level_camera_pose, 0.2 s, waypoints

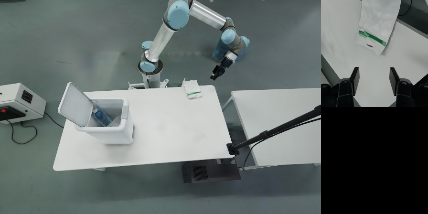R 409 819 699, -53 73 -43, 67 67 32, 49. Camera 959, 0 88 48, 100 -1 0
R602705425447573457567567532049

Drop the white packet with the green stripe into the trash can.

R598721437433550446543586526050
